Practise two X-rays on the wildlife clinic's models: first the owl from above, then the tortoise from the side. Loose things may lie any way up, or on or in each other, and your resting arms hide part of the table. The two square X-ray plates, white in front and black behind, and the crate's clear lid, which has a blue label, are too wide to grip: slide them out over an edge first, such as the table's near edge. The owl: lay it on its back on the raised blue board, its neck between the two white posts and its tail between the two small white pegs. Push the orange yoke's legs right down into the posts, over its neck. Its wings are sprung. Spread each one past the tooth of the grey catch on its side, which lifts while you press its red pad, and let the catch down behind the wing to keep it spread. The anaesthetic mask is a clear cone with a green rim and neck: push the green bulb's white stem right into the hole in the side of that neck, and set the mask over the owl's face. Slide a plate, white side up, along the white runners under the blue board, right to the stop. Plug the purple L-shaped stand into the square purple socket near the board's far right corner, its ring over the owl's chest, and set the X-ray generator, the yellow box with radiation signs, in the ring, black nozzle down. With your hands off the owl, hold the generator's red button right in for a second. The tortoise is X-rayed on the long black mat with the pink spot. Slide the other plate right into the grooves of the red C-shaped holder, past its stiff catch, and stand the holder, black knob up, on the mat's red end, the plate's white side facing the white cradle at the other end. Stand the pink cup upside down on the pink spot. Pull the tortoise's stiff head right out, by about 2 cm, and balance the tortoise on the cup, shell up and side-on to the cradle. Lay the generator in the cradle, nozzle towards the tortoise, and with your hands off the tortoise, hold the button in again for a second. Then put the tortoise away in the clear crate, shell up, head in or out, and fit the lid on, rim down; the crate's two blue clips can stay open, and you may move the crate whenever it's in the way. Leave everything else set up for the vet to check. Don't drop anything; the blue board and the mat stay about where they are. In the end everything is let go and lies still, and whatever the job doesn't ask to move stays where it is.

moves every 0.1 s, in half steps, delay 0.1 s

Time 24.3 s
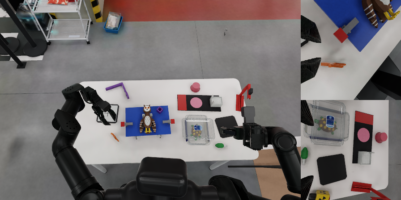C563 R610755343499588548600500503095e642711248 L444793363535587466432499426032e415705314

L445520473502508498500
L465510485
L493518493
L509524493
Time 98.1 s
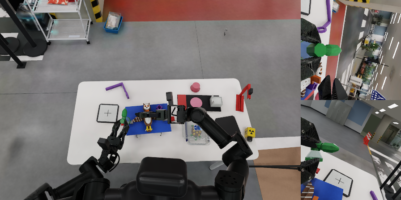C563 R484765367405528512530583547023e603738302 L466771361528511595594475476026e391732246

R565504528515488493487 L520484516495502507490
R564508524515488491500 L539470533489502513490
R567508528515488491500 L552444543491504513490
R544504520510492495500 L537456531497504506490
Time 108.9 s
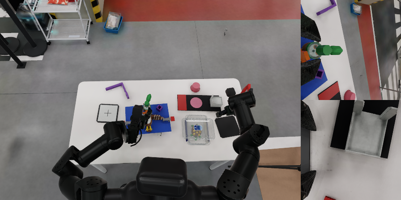C563 R630821386497599514599500517080e610719312 L496770381524552582596500472038e411744284

R500510498
R500510496
R498510496
R500508498
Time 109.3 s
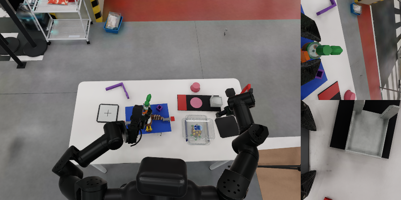C563 R630822386497599514599500517080e609719312 L496770381524552582596500472038e411744284

R500510498
R500512496
R497510494
R497510494
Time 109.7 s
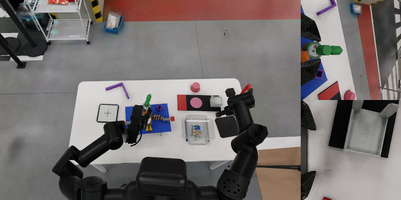C563 R630822387497599515599500517082e608720313 L496770381524552582596500472038e411744284

R497508494
R497508492
R497508492
R497508492
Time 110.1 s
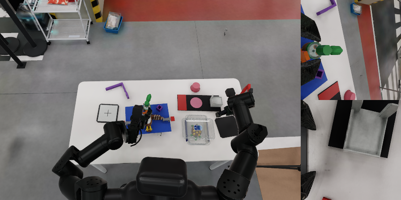C563 R630823387497599515599500517082e608720313 L496770381524552582596500472038e411744284

R497508492
R499508492
R497508492
R497508492
R497508492
R497508492
R499508492
R499504490
R499498486
R499498472
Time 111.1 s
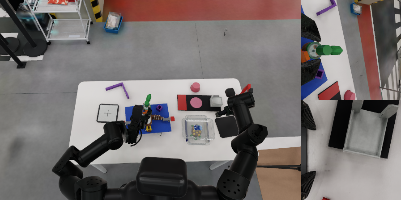C563 R629822387497599514598500517081e609720312 L496770381524552582596500472038e411744284

R505500463
R505502445
R501502428
R503502419
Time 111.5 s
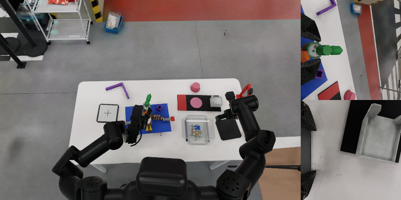C563 R628822379497599514599500517080e618721303 L496770381524552582596500472038e411744284

R505502417
R503502417
R503502417
R503502417
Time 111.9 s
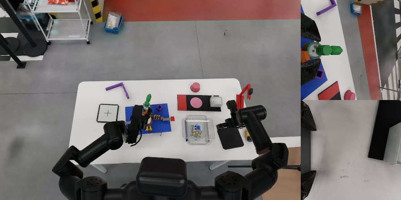C563 R627822364497599514599501517080e629722288 L496770381524552582596500472038e411744284

R503502417
R503502423
R504502433
R503502445
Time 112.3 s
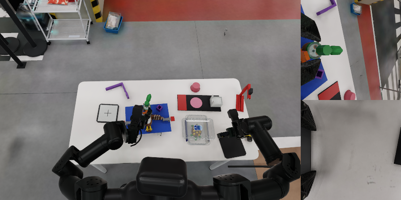C563 R627822351497599514599501517080e636719277 L496770381524552582596500472038e411744284

R505502465
R503502472
R501502472
R501502470
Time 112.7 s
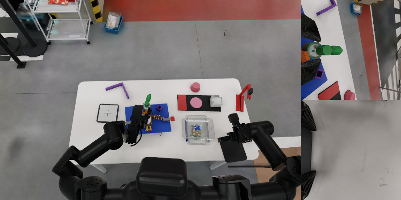C563 R626822344497599514599501517080e639715271 L496770381524552582596500472038e411744284

R502502474
R502502478
R502502480
R502502478
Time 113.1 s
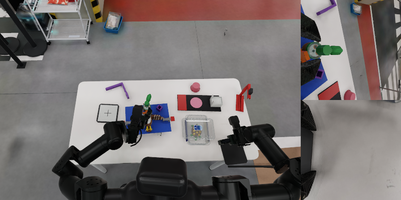C563 R626822341497599514599501517080e640712269 L496770381524552582596500472038e411744284

R500502478
R500502482
R501502490
R501502494
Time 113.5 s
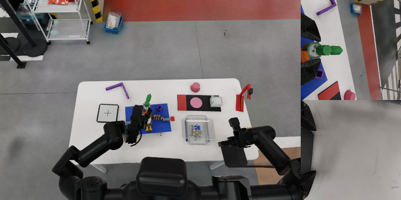C563 R626822338497599514599500517080e641709268 L496770381524552582596500472038e411744284

R501502494
R501500494
R501500494
R502502496
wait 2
R498474504 L468480503494486501500
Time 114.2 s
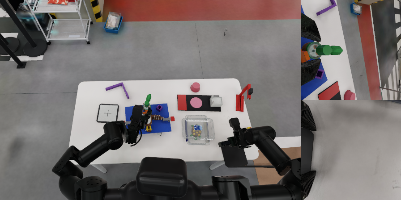C563 R626822337497599514599500517080e641709268 L496770381524552582596500472038e411744284

R499446510500500498500 L434460504488470501500
R503440508509494487500 L427452519490466499500
R507450493516488476500 L434462526490470499500
R502474478508488481500 L452480522492478499500
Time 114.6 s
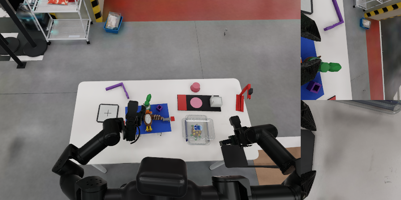C563 R627814338503598517598494519080e643703267 L484765382508559580600499491038e412743286

R503484472507490483460 L467504535496486500500
R502486480511492483460 L474534545496488500500
R503488470508490481460 L470546551496486500500
R500492480505492489471 L485530532496492498500
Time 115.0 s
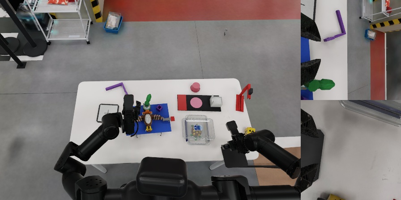C563 R627811334513596523595481524056e644692265 L477766388499562579600499501038e414743289

R500492482505492489484 L487530531496494498500
R505486484511492483491 L484538544498492500500
R500486474510490481500 L478552550496490500500
R498492480505492489500 L489534531496494498500
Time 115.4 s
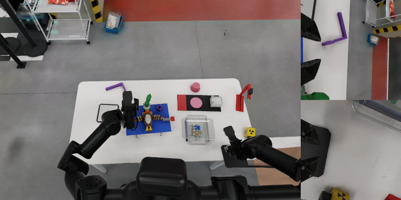C563 R628808329523592531590468529027e644685264 L473775397494564577600499508038e417744291

R498494482505494489500 L487532531498494500500
R503488484511492483500 L486540543498494500500
R498490474511490483500 L480554548494492501500
R498494480505494489500 L485532533496492500500
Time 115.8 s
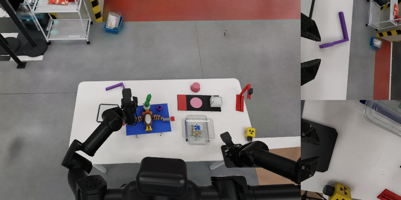C563 R629806325531587537585457531026e644683264 L470784404491566575599499513038e420744294

R498496482505494489500 L487530533498492500500
R501492484511490483500 L486540543498492498500
R497496472511490483500 L480552548496492498500
R494500478505494491500 L487532533496494500500
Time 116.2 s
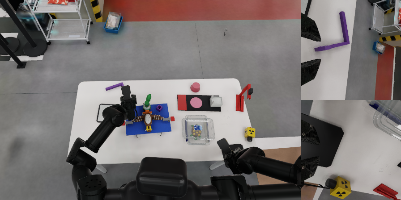C563 R630805322538581544577445533026e644682263 L466792412487567573598499518038e425744297

R494502480505494491500 L487532533496494500500
R499496484511492485500 L486540543498492500500
R495502472509492483500 L478550548496490500500
R494504478505494489500 L489532531496494500500
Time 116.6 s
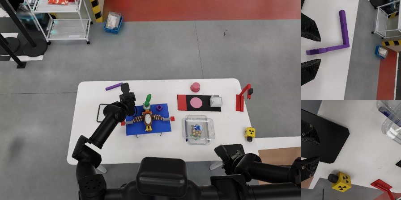C563 R630804318544574551569436534026e644685263 L463801420483569571597500523039e431743302

R496504474509492485500 L493508515
R499502470514488477500 L501498506
R494514452512486475500 L502498504
R498516454514486475500 L504498502
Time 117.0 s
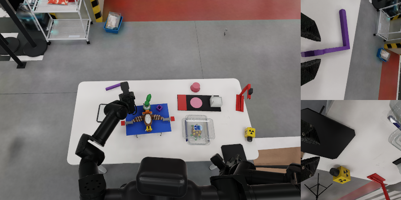C563 R631803314549564559558425533026e644691262 L461803422482570569597501525039e434742304

R500520452514486473500 L504496502
R500520452514486473500 L504496502
R497516468507494485500 L502498502
R500514474505496488500
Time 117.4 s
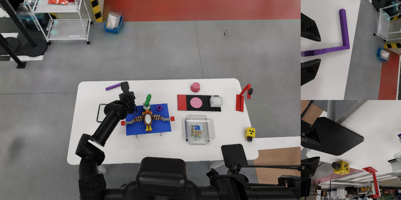C563 R631805306553546572537412529026e643705256 L462803423482570569597501525039e434742305

R502506482512492483500
R507512463508494481500
R507512469503500490500
R503504488505498493500
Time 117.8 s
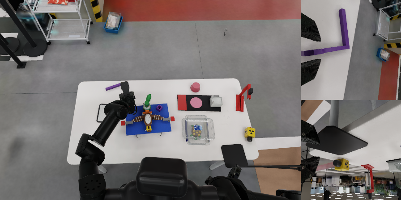C563 R631808300553536577525407526026e640714244 L462803423482570569597500525039e434742305

R501502492507496491500
R503504486505496489500e482522451
R503504486505496489500e479520450
R506506481505498489500
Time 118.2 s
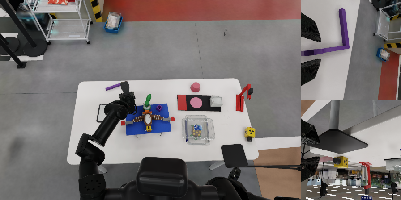C563 R631808299552530580518405524026e638717238 L462803423482570569597500525039e434742305

R505506486505498491500
R501502494
Re493504485
R498498504e495502486
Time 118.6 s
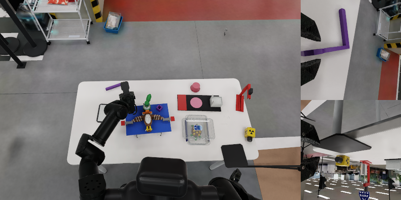C563 R632809296552525582512403522026e636719233 L462803423482570569597500525039e434742305

hold
hold
R500498504
R500498504
hold
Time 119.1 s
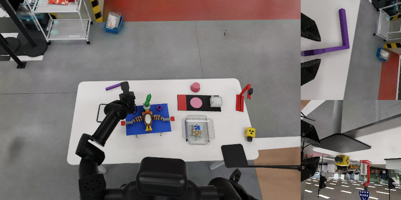C563 R632809296552524582512403521026e635720231 L462803423482570569597500525039e434742305

hold
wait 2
R502516502512500495500
R504534502521500488500
R508548497525504486500
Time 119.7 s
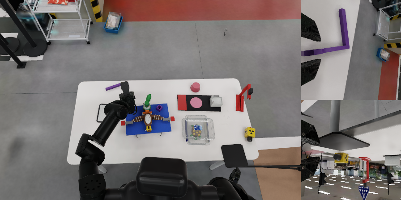C563 R632810297552518584510402515026e632723229 L462803423482570569597500525039e434742305

R506546501525502486500e418586455
R504528502513502491500e438552459
R516518501504506496500
R520506516
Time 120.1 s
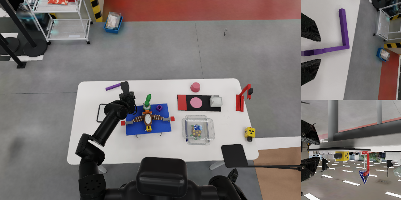C563 R633817298554503584502400502026e620736222 L462803423482570569597500525039e434742305

R518504522504500498500
R514502519e478512484
R509502515e472512476
R514502503
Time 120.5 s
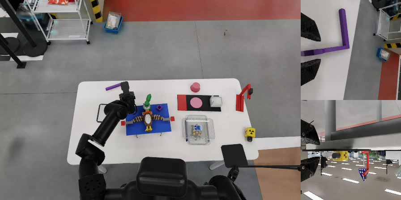C563 R635818303553501585502400500026e618738222 L462803423482570569597500525039e434742305

R513502507
R511500511
R509500513e485508489
R509500507e480508484
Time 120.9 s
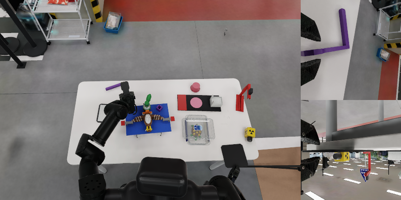C563 R637818305553501585502400500026e617739220 L462803423482570569597500525039e434742305

R508502495500502498473
R503502494500502498473
R502500498500500498482
hold
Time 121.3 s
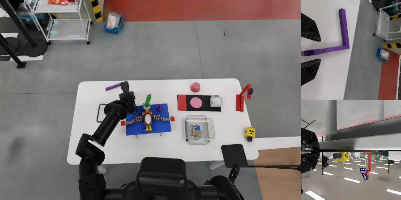C563 R638818305554500584501400500005e615739218 L462803423482570569597500525039e434742305

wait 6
R497466494500500502496
R493432491500500504496
R471436489500500520496
R453458486499500534496e512440455
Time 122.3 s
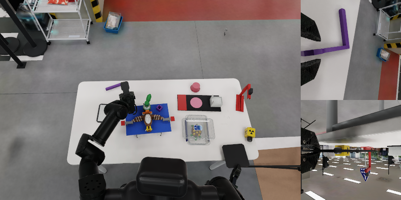C563 R636811303554502584504400500005e618733215 L462803423482570569597500525039e434742305

R440474485498500540496e504446457
R444478481497500538496
R442482485497500538496
R443482487497500538496
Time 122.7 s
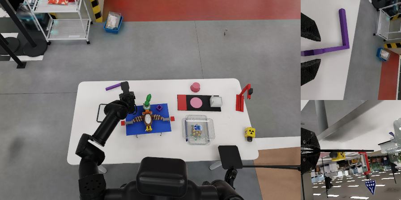C563 R627807300552517584527404503005e620724209 L462803423482570569597500525039e434742305

R439480489500500540496
R441482487500500540496
R443482487497500538496
R443482487497498538496
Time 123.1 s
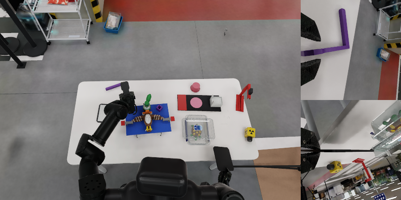C563 R615804298545532583553415504005e622715206 L462803423482570569597500525039e434742305

R441482489497498538496
R441484487497500538496e503458490
R441482487497500538496e501460490
R444482485497502538496
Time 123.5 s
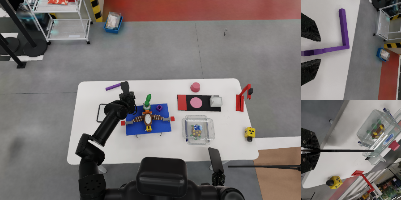C563 R601802294532547582577436507005e625706205 L462803423482570569597500525039e434742305

R443482487497500538496
R441482489497500538496
R441482489497500538496
R441484489497500538496
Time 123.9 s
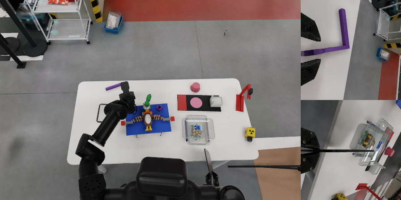C563 R590799292519556581590457508005e626700205 L462803423482570569597500525039e434742305

R441486493497500538496
R441488495497500538496
R440488499499500538496
R440492499497500538496e498502496
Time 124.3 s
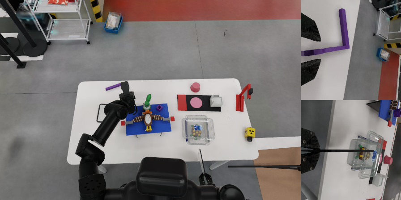C563 R578797290503561579598484509005e627696207 L462803423482570569597500525039e434742305

R442496505498500540496
R445494511497502538496
R443498513499502538496
R439498518499500538496
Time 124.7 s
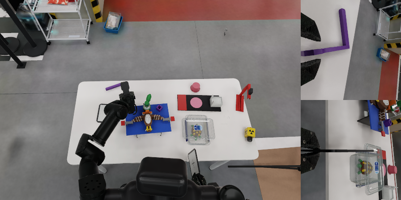C563 R564797290483561577598516509005e627699207 L462803423482570569597500525039e434742305

R442502521497500538496
R440500526500500540496
R440500528499502538496
R442502527499502538496
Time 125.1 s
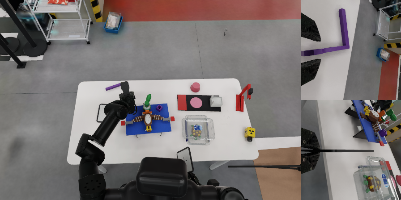C563 R552798293467556576590543508005e627706208 L462803423482570569597500525039e434742305

R440502530499502538496
R442504529499502538496
R440502530500500540496
R442502529499500538496
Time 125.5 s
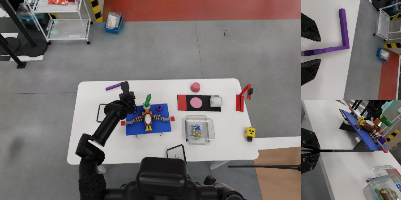C563 R540799297452546575574567506005e623716208 L462803423482570569597500525039e434742305

R442502529499502538496
R440502530497502538496e457558496
R440504530497502538496
R443502531499502538496
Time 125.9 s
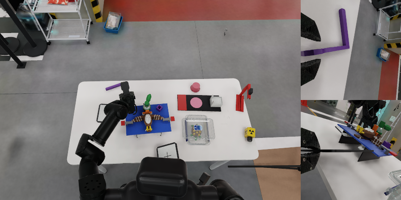C563 R528801301441534573553585504005e616727208 L462803423482570569597500525039e434742305

R442504529499502538496
R440504530499502538496
R444502527499502536496
R454502524499502530496
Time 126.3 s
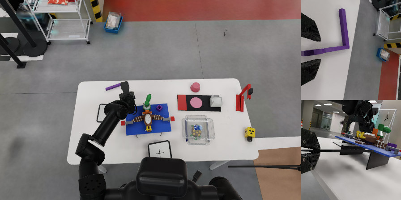C563 R517802305435519573531595502005e609737210 L462803423482570569597500525039e434742305

R464502521498500524496
R479498514499500514496
R483498514501502510496
R481498510501502512496
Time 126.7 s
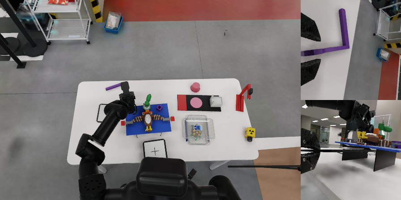C563 R510803308432509573514599501005e603744213 L462803423482570569597500525039e434742305

R479498510499500514496
R483498512499500512496
R485498511501502510496
R485496509501502510496
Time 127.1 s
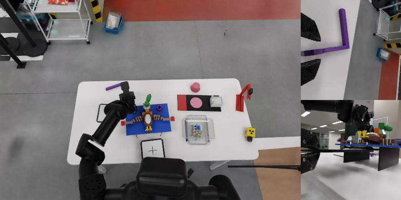C563 R507804310432504573506600500005e599747214 L462803423482570569597500525039e434742305

R485496507501500510496
R489496509501500508496
R495498507
R498496504
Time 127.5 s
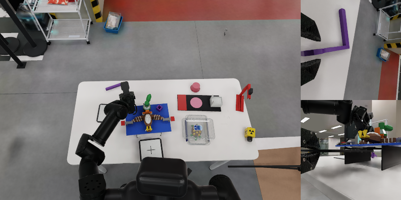C563 R504804310432501573501600500005e597749216 L462803423482570569597500525039e434742305

R498496504
R498494504
R498494504
R500496502
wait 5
R498494504496502498496
R495490509492502499496
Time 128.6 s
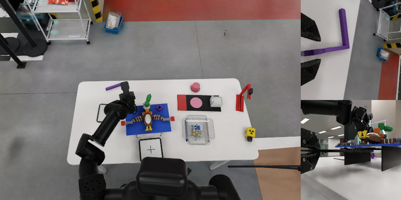C563 R504803311432501573500600499005e597750216 L462803423482570569597500525039e434742305

R495492516494502499496
R498496524
R499498528
R499498528
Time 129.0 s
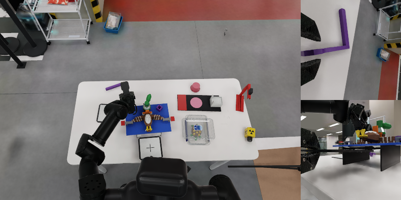C563 R503802314433504574501600496005e597750216 L462803423482570569597500525039e434742305

R498502524
R500504520
R502504518
R501506516
